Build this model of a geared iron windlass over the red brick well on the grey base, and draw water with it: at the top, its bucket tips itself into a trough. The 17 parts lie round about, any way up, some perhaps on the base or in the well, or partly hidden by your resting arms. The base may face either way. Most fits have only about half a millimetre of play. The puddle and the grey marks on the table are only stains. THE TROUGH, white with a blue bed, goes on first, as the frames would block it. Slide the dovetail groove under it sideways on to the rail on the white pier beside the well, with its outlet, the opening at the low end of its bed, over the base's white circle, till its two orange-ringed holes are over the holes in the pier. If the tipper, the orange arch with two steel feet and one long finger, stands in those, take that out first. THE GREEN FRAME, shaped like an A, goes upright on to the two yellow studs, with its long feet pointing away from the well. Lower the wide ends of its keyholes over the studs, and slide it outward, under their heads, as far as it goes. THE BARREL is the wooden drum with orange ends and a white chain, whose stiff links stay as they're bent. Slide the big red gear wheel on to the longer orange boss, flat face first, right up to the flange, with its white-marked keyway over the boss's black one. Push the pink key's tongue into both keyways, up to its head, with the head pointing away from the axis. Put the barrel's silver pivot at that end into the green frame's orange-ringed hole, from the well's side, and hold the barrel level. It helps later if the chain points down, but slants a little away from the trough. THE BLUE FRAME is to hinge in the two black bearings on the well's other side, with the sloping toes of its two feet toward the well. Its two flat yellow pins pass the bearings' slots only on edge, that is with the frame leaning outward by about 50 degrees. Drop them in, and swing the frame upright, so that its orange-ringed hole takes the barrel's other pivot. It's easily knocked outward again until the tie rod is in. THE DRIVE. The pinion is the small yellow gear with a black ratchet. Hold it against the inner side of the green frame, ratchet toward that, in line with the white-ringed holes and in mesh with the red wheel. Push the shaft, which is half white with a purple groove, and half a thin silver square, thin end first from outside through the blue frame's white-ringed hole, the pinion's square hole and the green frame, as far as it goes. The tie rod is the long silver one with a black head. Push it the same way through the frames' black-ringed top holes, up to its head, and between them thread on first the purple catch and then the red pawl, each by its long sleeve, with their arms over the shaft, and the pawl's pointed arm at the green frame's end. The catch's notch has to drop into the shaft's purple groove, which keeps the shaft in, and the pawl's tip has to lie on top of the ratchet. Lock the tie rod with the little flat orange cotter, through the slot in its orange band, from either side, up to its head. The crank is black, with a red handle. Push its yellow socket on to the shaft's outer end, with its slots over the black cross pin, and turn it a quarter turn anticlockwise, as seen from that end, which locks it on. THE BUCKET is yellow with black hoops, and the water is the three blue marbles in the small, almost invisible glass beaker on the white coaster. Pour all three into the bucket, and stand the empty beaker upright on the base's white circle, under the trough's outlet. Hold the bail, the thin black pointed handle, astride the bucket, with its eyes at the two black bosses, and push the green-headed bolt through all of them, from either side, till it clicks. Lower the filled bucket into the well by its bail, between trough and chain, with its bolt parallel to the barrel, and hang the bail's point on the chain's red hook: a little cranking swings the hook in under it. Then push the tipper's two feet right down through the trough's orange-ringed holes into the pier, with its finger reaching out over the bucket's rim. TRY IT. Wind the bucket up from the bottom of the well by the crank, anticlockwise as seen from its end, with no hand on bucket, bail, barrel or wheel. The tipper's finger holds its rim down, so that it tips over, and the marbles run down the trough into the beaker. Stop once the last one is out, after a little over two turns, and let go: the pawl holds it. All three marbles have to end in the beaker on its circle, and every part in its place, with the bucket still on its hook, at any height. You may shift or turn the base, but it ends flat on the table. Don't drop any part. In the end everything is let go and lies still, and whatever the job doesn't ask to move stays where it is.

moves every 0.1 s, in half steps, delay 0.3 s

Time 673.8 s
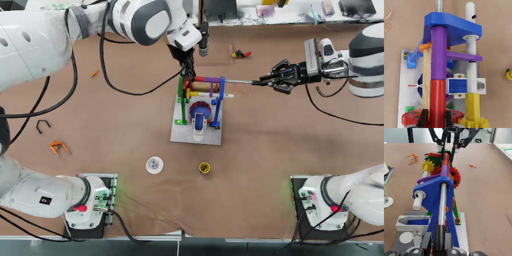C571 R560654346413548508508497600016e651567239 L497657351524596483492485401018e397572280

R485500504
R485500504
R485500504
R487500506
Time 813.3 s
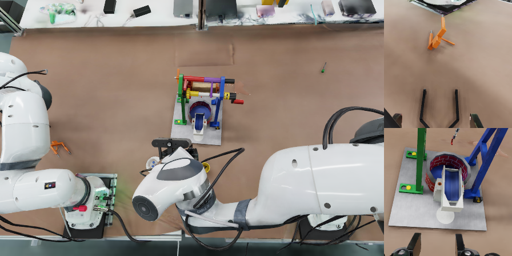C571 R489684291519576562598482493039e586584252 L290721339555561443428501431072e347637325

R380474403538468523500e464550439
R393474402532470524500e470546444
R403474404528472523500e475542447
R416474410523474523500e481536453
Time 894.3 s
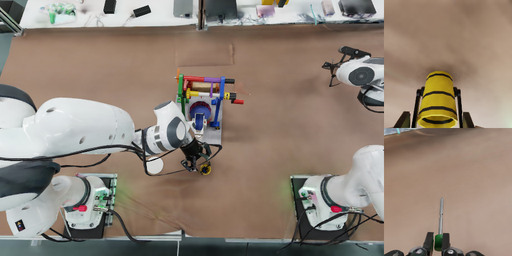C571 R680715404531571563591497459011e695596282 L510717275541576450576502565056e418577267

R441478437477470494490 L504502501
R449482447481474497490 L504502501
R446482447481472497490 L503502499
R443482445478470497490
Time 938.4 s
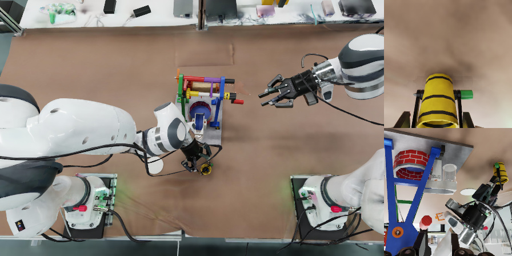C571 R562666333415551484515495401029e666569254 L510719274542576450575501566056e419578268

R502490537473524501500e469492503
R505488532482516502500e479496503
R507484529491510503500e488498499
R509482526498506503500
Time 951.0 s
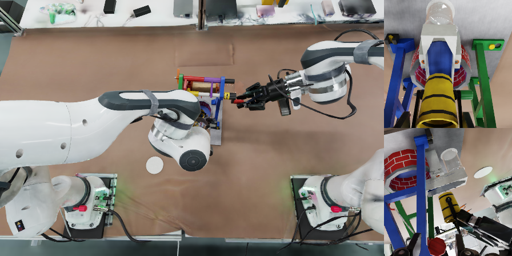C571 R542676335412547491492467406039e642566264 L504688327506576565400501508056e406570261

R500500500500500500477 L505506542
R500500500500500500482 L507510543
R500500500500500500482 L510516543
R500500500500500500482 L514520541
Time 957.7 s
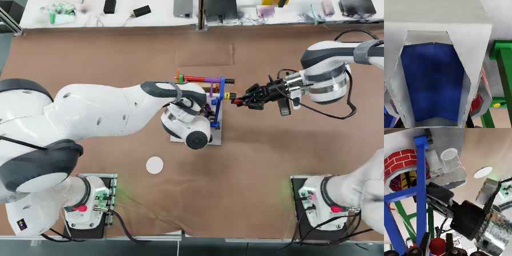C571 R542676335412547491492467406018e642566264 L505714345505578563400500508056e423583274

hold
hold
hold
hold
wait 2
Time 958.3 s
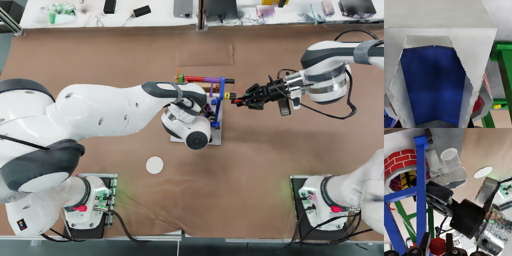C571 R542676335412547491492467406018e642566264 L505714345505578563400500508056e424583274

hold
R501500506
R501498513
R503496521
R502494526
R502492530
R500490529
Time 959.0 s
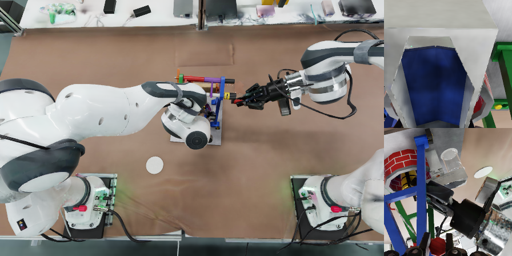C571 R542676336412547491492467406018e642566264 L506714345505578563400500508056e424583274

R500488529
R501486527
R502484526
R503482524
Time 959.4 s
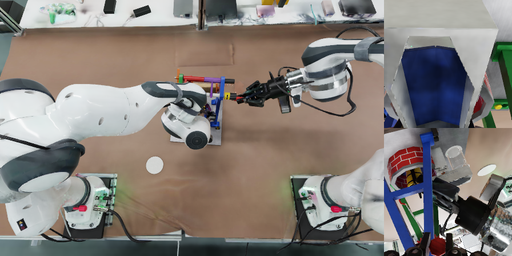C571 R542675339412547493491468406018e642566264 L506714345505578563400500508056e424583274

R502480523
R503478521
R502482516
R501488510
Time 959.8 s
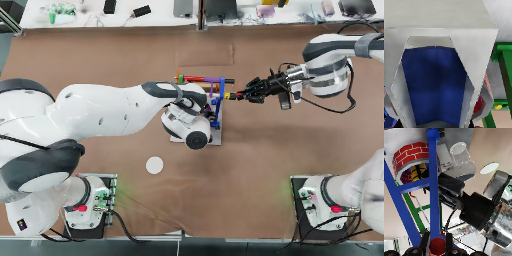C571 R543673342412546493491469405018e641566265 L506714345505578563400500508056e424583274

R501492506
R501496503495498497490
R501496503495498497490
R501496503
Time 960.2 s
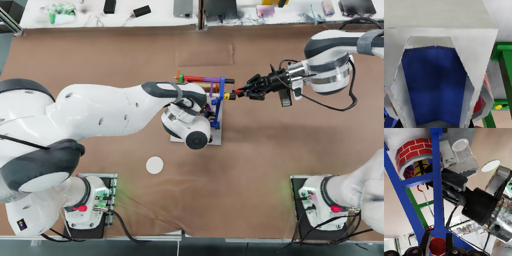C571 R543671344412546493491469405018e641566265 L506714345505578563400500508056e424583274

R501494503
R501494503
R501496503
R501498503
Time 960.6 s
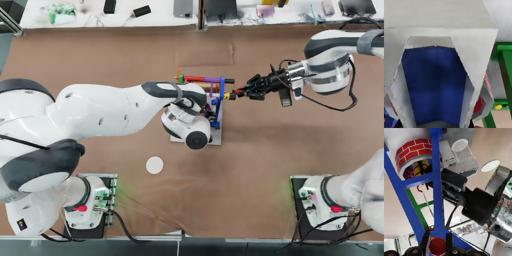C571 R543671344412547493491468406018e641566265 L506714345505578563400500508056e424583274

hold
hold
hold
hold
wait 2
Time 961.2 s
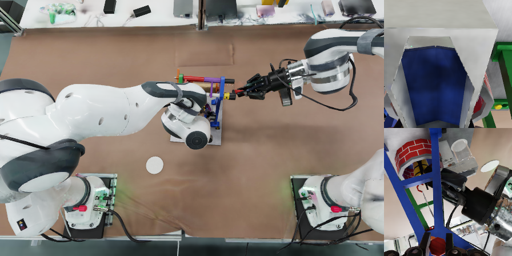C571 R543671344412547492491468406018e641566265 L506714345505578563400500508056e424583274

hold
hold
hold
hold
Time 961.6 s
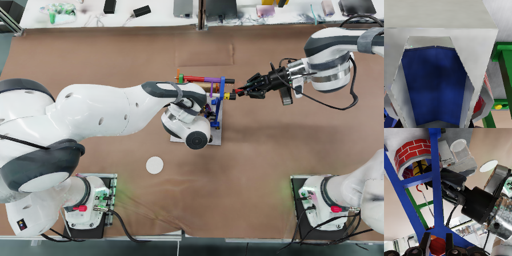C571 R543670344412547491491467406018e641566265 L506714345505578563400500508056e424583274

hold
hold
R502494504
R501488506
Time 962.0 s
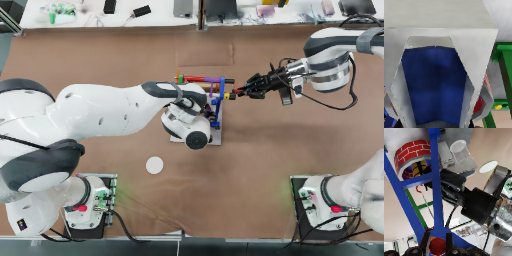C571 R543671344412547491492467406018e640566265 L506714345505578563400500508056e424583274

R502482508
R502478508
R502474508
R502472508
R503470507
R502466504
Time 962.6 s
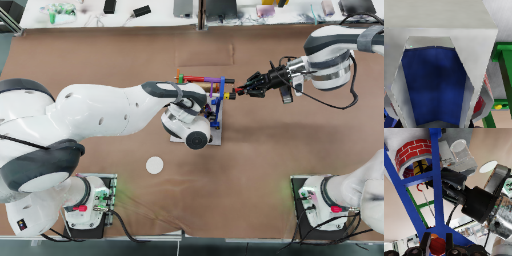C571 R543670345413548490492467406018e640566265 L506714345505578563400500508056e424583274

R503464502
R503460499
R504458498
R503456495
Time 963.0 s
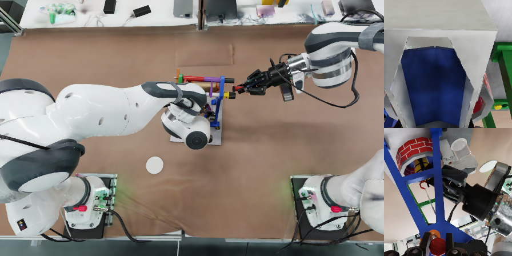C571 R543668346413549490492466406018e640566265 L506714345505578563400500508056e424583274

R503456492
R502458489
R503458488
R502460487
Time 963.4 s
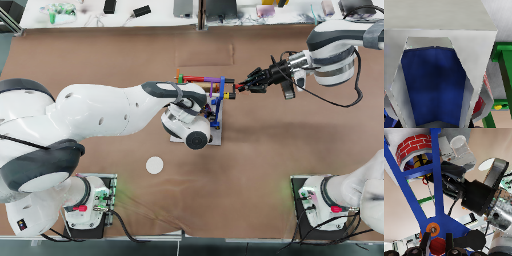C571 R543665346413549490492466406018e642566264 L506714345505578563400500508056e424583274

R502468487
R502474487
R503480488
R504484491
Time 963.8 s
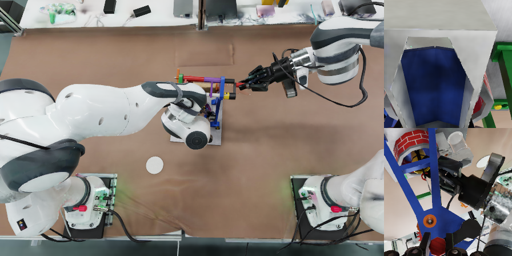C571 R543662346413548489492466406018e644566263 L506714345505578563400500508056e424583274

R504486491
R504486491
R504486491
R504486491
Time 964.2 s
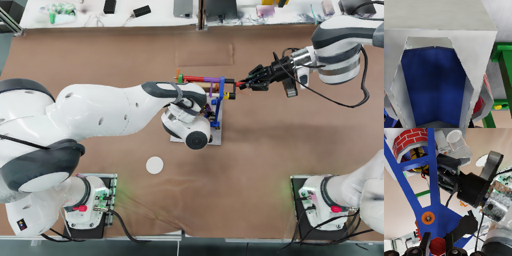C571 R542660346413548489493466406018e645566262 L506714345505578563400500508056e424583274

R504486491
R505486489
R504488491
R503492492
R502496494
hold
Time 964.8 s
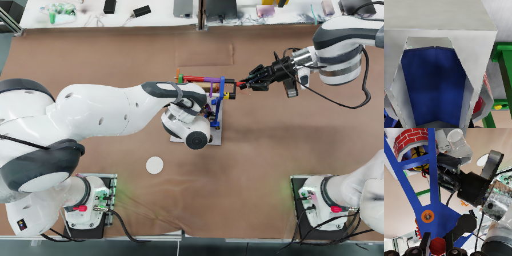C571 R543659346413548491492467406018e646566261 L506714345505578563400500508056e424583274

hold
hold
hold
hold
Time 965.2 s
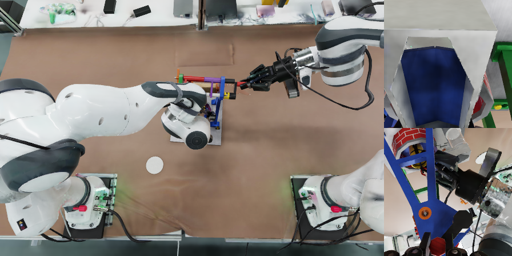C571 R543658345412547491492467406018e648566260 L506714345505578563400500508056e424583274

hold
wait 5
L500500500498500499514
L500500500498500499510
L498500499500500500510
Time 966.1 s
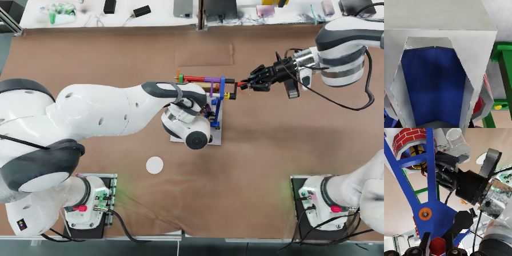C571 R543659345412547491491467406018e648566260 L506714345505578563400500508056e424583274

hold
hold
hold
hold
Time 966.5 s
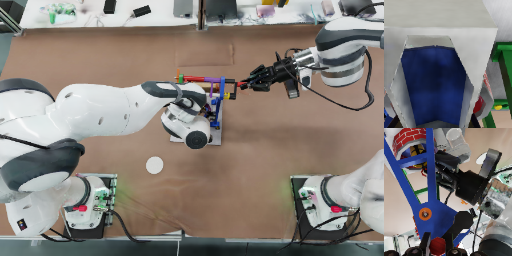C571 R543659345412547491491467406018e648566260 L506714345506578563400501508067e423583274

hold
hold
hold
hold
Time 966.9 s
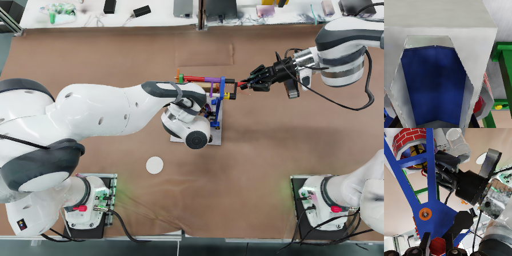C571 R543659345412547491491467406018e648566260 L506714345506578563400501508066e423583274

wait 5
L499494497
L501490496
L500488493
L499486490
L499486487
L497486486
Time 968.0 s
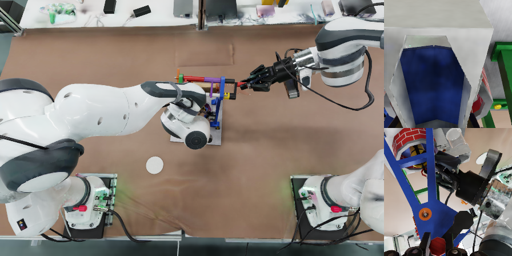C571 R543659345412547491491467406018e648566260 L505714345506578563400501508066e423583274

L496488488
L496488488
L496482485
L493476481
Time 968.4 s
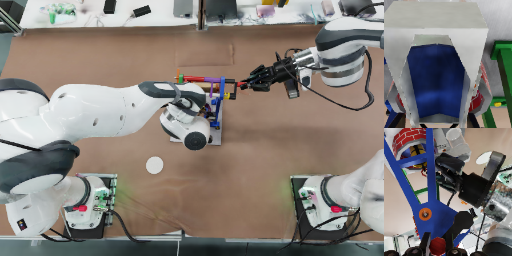C571 R543659345412547491491467406018e648566260 L506712344507578563400502509066e422581273

L494468477
L492464473
L491460467496496502500
L488458463495496504500
